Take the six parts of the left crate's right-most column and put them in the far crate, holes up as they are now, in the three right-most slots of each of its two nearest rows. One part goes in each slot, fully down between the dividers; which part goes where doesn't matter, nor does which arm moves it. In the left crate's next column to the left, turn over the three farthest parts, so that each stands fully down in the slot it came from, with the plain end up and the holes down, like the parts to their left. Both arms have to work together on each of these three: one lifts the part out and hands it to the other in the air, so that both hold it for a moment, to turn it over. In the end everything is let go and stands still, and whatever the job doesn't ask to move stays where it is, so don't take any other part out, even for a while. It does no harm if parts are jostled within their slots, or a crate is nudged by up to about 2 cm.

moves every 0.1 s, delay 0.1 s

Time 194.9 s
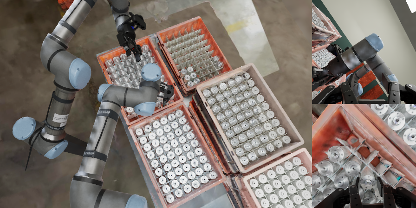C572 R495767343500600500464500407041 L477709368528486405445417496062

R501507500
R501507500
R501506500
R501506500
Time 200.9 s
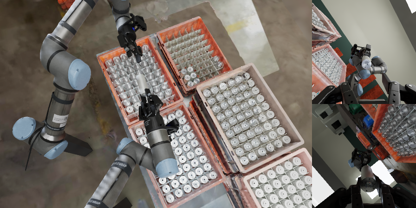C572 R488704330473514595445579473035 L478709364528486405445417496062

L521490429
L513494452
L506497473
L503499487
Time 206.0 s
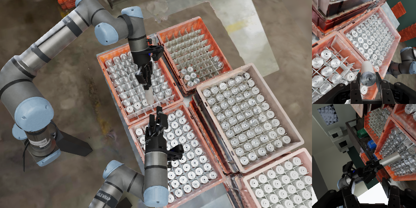C572 R499700309499527596456586475062 L491728342517577439467446423034

R500502499 L507517500525499506490
R500502500 L507516500523499506490
R500502500 L506515500522499506490
R500502500 L505514500520500505490
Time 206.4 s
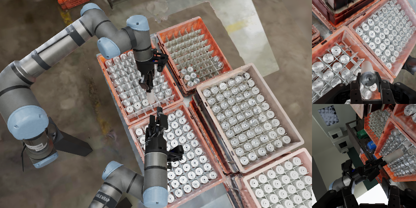C572 R500700309500528596456586475062 L493733342511590458470463412034

R500502500 L505514500520500505490
L505513500519500505490
L505512500518500505490
L504511500517500504490
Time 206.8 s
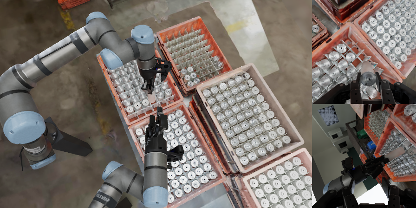C572 R500700309500528596456586475062 L494736342507596474471477407034

L504510500515500504490
L504510500514500504490
L503509500513500503490
L503508500512500503490
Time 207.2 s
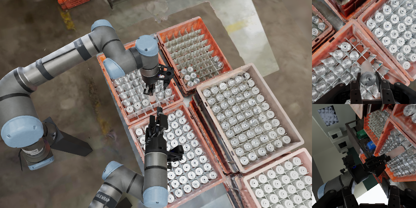C572 R500701309500528596456586475062 L495739342504599487471489405034

L503509501511500503490
L503508501510500503490
L503507501508500503490
L502507500505500502490
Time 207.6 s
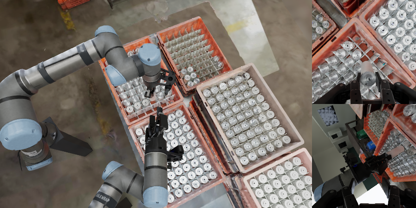C572 R500701309500528596456586475062 L496740342501600496472497404034

L501507500503500501490
L501506500
L501506500
L501506501
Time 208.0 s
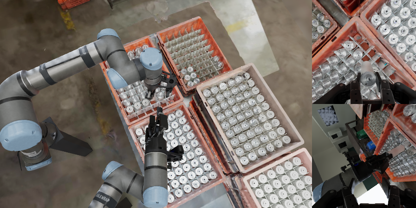C572 R500701309500528596456586475062 L496741342500600500472500404034

L501505501
L500505501
L500505501
L500505500
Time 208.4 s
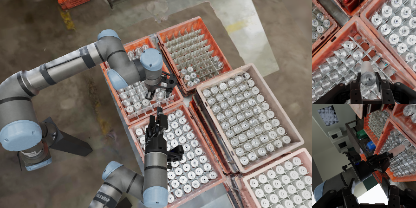C572 R500701309500528596456586475062 L496742342500600500472500404034

L500505500
L500505500
L500505501
L500503501
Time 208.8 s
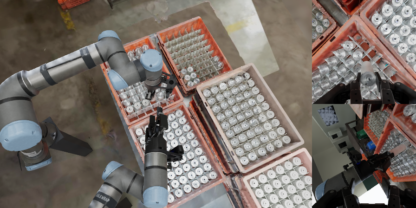C572 R500701309500528596456586475062 L496744342500600500472500404034

L500502501
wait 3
L500504500
L500508500499499499490
L500508500
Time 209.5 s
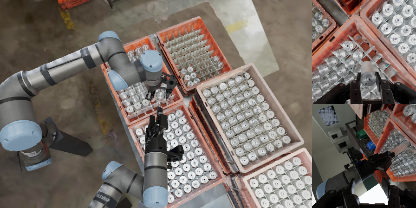C572 R500701309500528596456586475062 L496745342500600500472500404034

L500510500
L500512500498500498490
L500510500
L500511500
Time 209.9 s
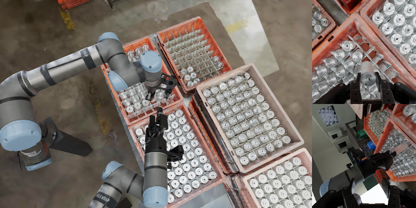C572 R500701309500528596456586475062 L496747342501600499472499404034

L500512500
L500512500
L500514500
L500515500
